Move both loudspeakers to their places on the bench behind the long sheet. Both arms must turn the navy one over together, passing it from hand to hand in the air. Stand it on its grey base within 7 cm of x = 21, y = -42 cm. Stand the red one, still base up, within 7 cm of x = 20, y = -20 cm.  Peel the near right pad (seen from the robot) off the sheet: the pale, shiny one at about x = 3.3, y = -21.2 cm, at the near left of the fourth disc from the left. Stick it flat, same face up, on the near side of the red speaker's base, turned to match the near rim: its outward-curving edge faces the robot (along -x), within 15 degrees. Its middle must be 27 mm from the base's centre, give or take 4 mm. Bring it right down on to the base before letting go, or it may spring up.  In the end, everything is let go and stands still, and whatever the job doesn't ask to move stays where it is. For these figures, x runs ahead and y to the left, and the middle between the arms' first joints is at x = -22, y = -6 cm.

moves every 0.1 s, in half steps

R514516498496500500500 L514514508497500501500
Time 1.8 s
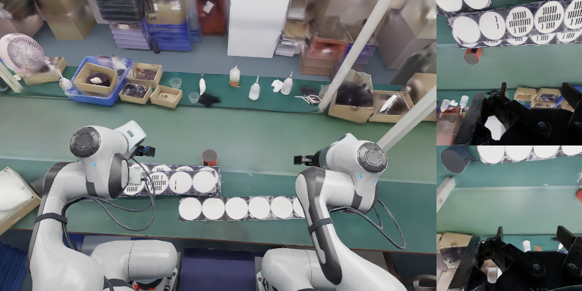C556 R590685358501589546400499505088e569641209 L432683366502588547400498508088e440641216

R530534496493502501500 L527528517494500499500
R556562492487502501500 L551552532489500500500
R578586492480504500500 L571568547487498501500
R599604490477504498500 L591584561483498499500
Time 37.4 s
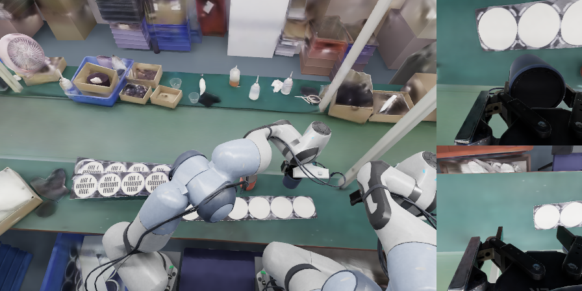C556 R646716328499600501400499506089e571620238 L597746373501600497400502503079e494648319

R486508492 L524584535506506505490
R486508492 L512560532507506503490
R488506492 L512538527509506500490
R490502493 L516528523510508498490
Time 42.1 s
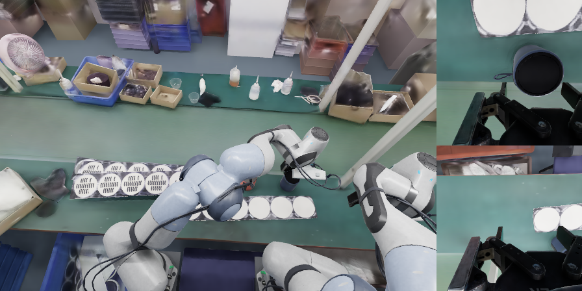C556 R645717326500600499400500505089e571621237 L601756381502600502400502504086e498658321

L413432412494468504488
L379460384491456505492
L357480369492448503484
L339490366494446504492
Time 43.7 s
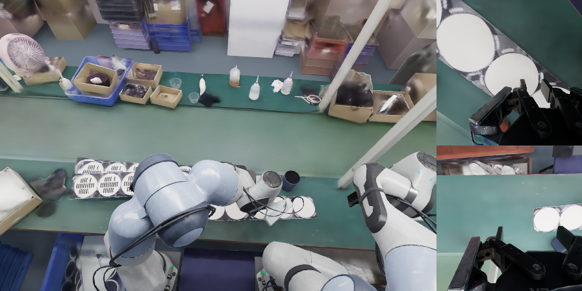C556 R645717327500600499400500505089e571621237 L553769339502600500423501436031e475625300

L455532469498488504500
L461512474500490504500
L463500479501492503500
L463494479501494503500
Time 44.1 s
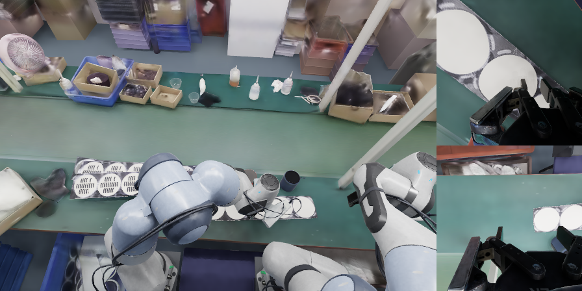C556 R645717327500600499400500505089e571621237 L552774337502600499425501434029e478626302

L463494479501494503500
L462494478500494504500
L463492479500494504500
L468490483
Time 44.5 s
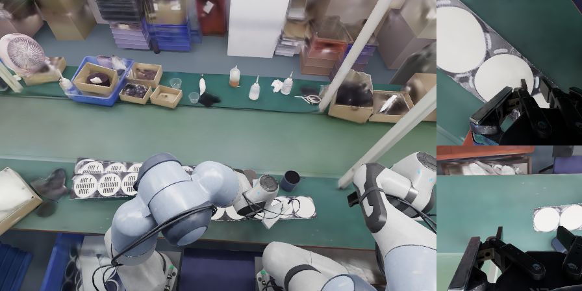C556 R645717326500600499400500505089e571621237 L550774336501600499427500432029e477626301

L474490488
L484494493
L491498496
hold
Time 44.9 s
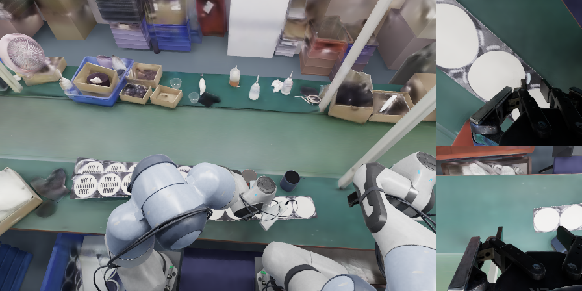C556 R645717326500600499400500505089e571621237 L547773335501600500427500432029e474624299

L502506501
L504506502
L504506502
L504506502
L504506502
L504506502
L505506502
L505504502
L505504502
L507502503
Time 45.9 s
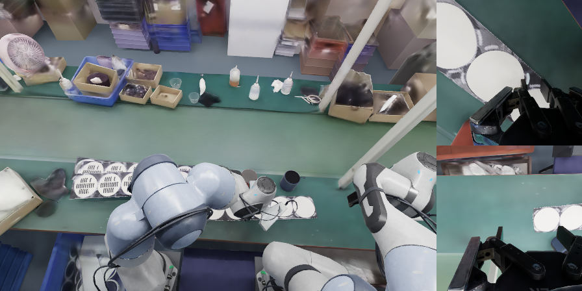C556 R645717326500600499400500505089e571621237 L547773334500600500427500432029e475624299

L505500502
L504500502
hold
hold
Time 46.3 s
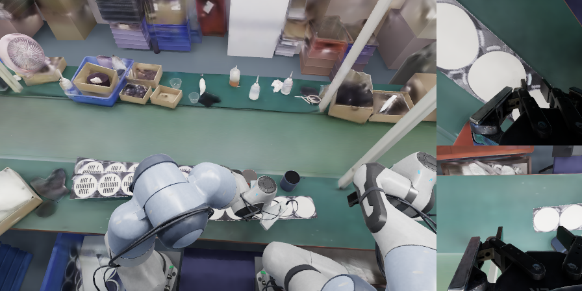C556 R645717327500600499400500505089e571621237 L548773335500600500427500432029e475625300

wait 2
L499504502500502500491
L499510502500504500491
L498516504500504500492
L500520504500506500500
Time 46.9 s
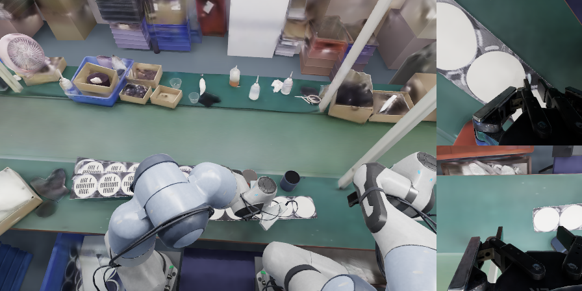C556 R645717327500600499400500505089e571621237 L547774335499600500426499432020e476625300

L502518505
L504514506
L506508505
L506504505
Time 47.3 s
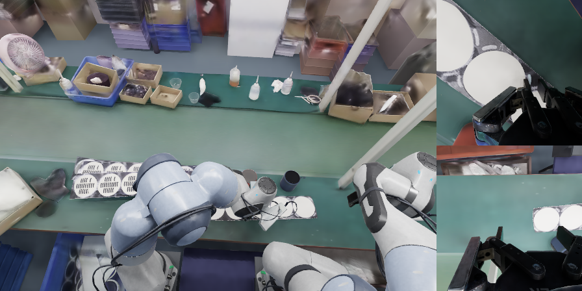C556 R645717327500600499400500505089e571621237 L547776335498600499426498433020e477626301

L506502505502504496500
L505500504502504496500
L504502502
L502502501
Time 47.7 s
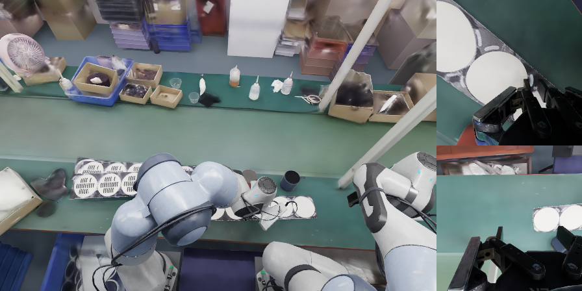C556 R645717327500600499400500505089e571621237 L548776335499600500425499434020e477626301

hold
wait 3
L498502499
L496506498
L496510498
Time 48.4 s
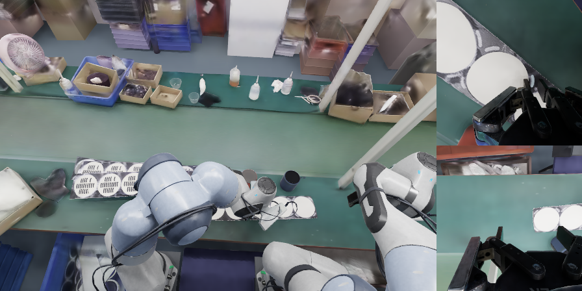C556 R645717326500600499400500505089e571621237 L548777336500600500425500434020e477626301

L496514498
L496516498
L496516498
L498512499
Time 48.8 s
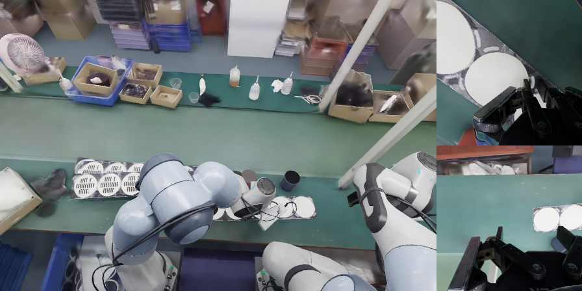C556 R645717326500600499400500505089e571621237 L548778336500600500425500434020e478627302

L498512499
L498512499
L498512499
L498512499
L498512499
L498512499
L498512499
L498512499
L498512499
L498512499
L498512499
L498512499
L498512499498498499480
L498512499498498499480
L498512499498498499481
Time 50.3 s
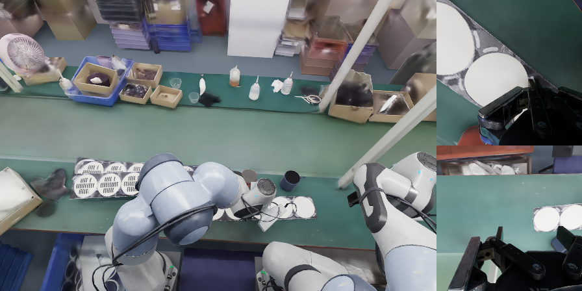C556 R645717326500600499400500505089e571621237 L547778335499600500424499435004e478627301

L496506498
L496506498
L496506498
L496506498
L496506498
L496506498
L496506498
L496502498
L496498498
L496494498
L496490498
L496486498
L496482498
L496476498
L496472498
L496468498
L496462498
L496464498
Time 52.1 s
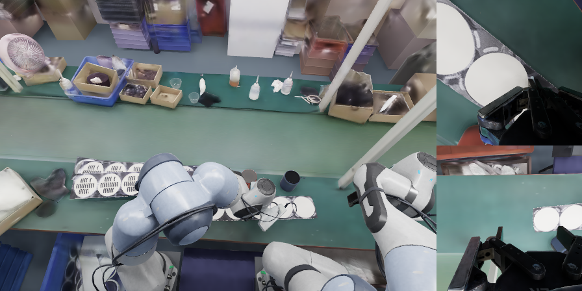C556 R645717327500600499400500505089e571621237 L548777335500600500424500435005e478627301

L495466498
L493468497
L491470496
L492472494
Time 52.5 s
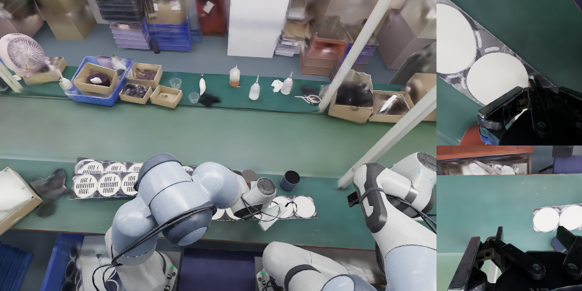C556 R645717327500600499400500505089e571621237 L548777336500600501424501435005e477626301

L492472494
L492474494
L492480494
L494490495
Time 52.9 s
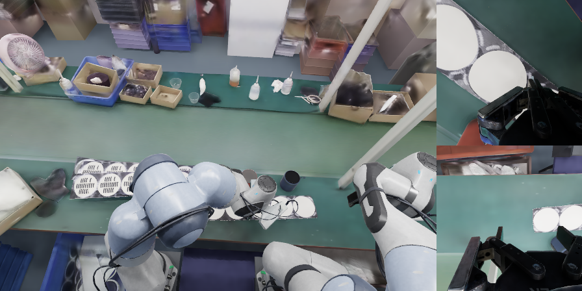C556 R645717327500600499400500505089e571621237 L548773336500600500425500434005e475625300

L494500493
L498506495
L499508497
L502506501
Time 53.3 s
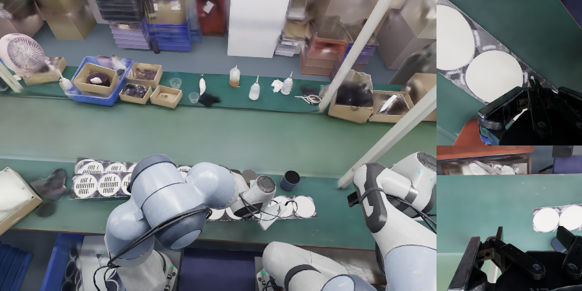C556 R645717327500600499400500505089e571621237 L546773335500600499425499434005e474624299

L505504502
L505504502
L505504502
L505504502
L505504502
L505504502
L504482506501492498496
L503460508501484498496
L501420513503472499496
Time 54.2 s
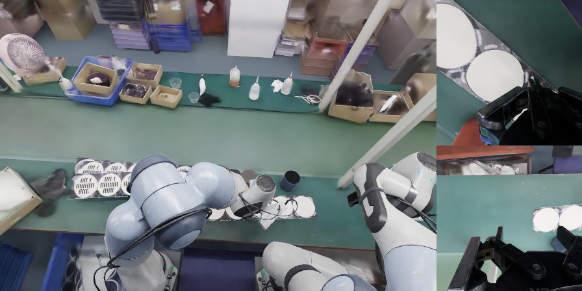C556 R645717327500600499400500505089e571621237 L547772335501600499427500431005e473623298

L497384516502462501496
L491362525501452503496
L489352530501448503496
L486374551503444503496
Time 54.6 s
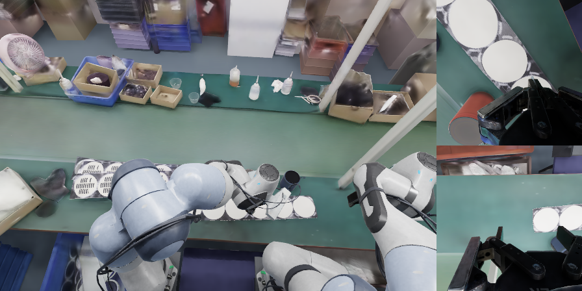C556 R645717327500600499400500505089e571621237 L548755339501600499444500417005e465619293

L485400568501444503496
L485438592501442503496
L489468611498442504496
L492488615498444504496
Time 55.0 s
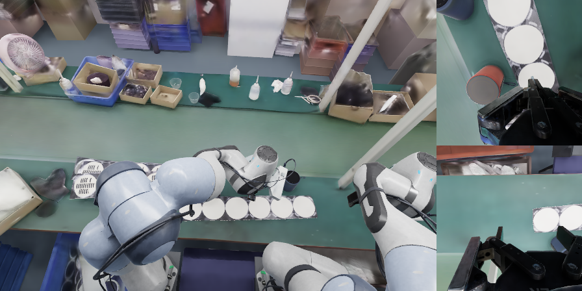C556 R645717327500600499400500505089e571621237 L545744352502600501469502405005e461618292

L499498614498448505496
L504508592498456505496
L509510572498462505496
L508516554498474505496
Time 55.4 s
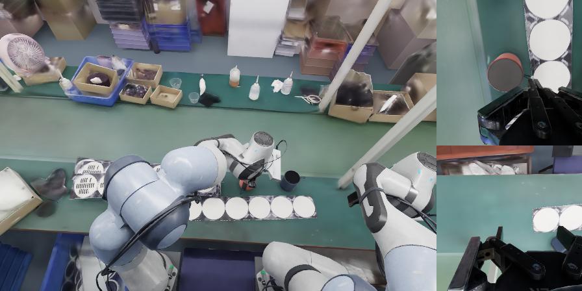C556 R645717327500600499400500505089e571621237 L544745365502600501489501401005e464620297

L507518543498482505496
L505524533498490505496
L504530526498492504496
L503522519498494504496
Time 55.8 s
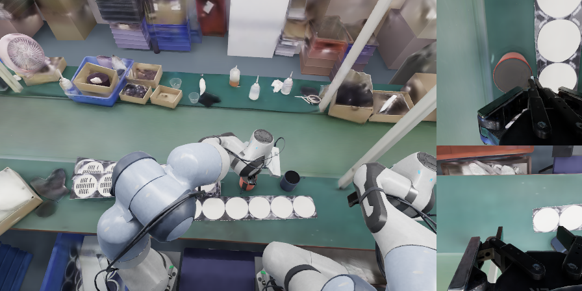C556 R645717327500600499400500505089e571621237 L544748369501600500492500400005e467622301

L504514515501494503496
L507504514
L507498514
L505496513
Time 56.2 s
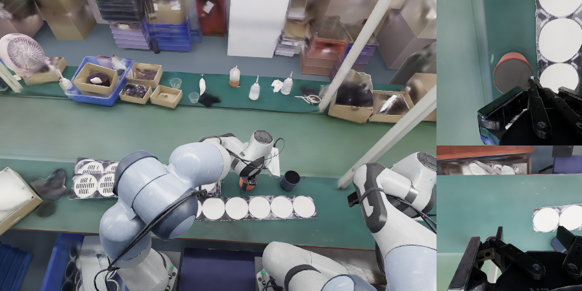C556 R645717327500600499400500505089e571621237 L545750369501600500493500400005e468622302

L505498513
L504500511
L503502508
L501502503
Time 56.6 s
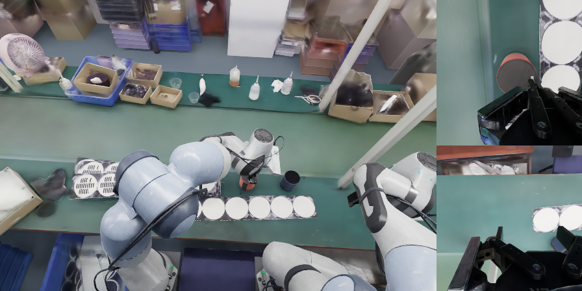C556 R645717327500600499400500505089e571621237 L545749371501600500495500400005e468623302

hold
hold
L496498500
L496498500
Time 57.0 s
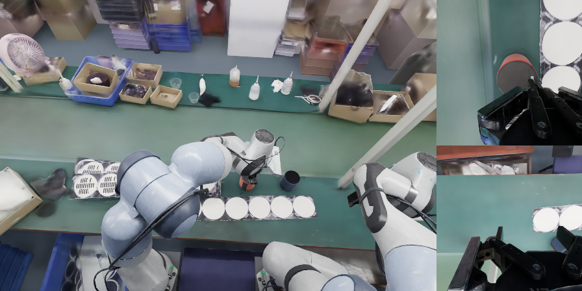C556 R645717327500600499400500505089e571621237 L546750371501600501495501400005e469623303

L496498500
L496498500
hold
hold
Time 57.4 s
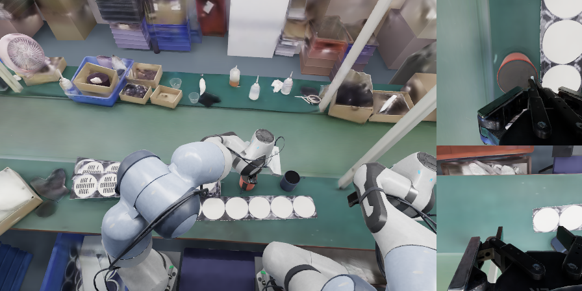C556 R645717327500600499400500505089e571621237 L545750371500600501495501400005e469623303

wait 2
L497504497
L495508496
L494512495
L494518495
L494522495
L494522495
L495518498
L496514498
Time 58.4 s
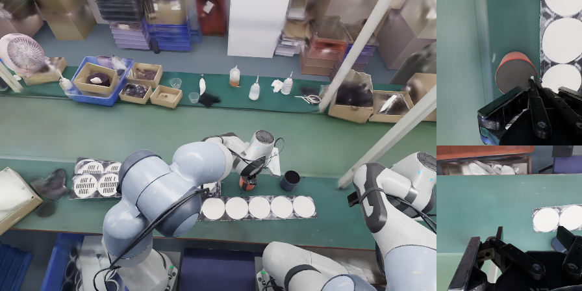C556 R645717327500600499400500505089e571621237 L545752370499600500495500400005e470623303

L496510498
L498508499
L498508499
L498508499
L496506498
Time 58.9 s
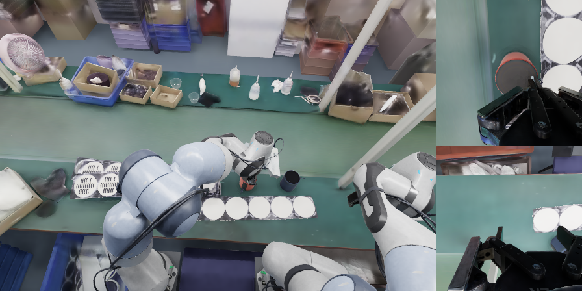C556 R645717327500600499400500505089e571621237 L545752370500600500495500400005e470623303

L498504499
hold
hold
hold
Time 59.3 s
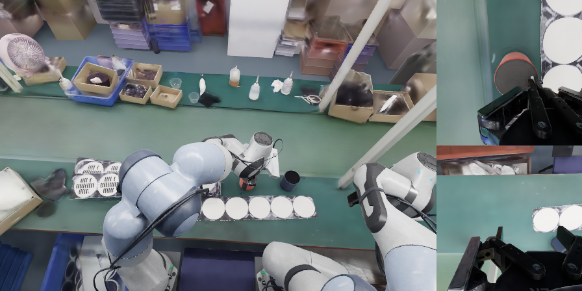C556 R645717327500600499400500505089e571621237 L544753370500600501495501400005e470623303

hold
L500502500
L500506500
L500508500
L500512500
L500512500
L500510500
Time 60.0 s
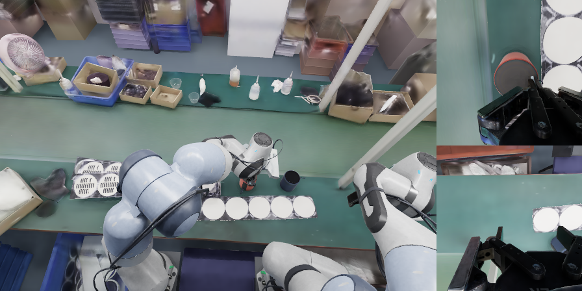C556 R645717327500600499400500505089e571621237 L544754370500600501495501400005e470624303

L502508501
L502506501
L502506501
L502506501
L502504501
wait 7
L500502500
L498500499
L498500499497500501514
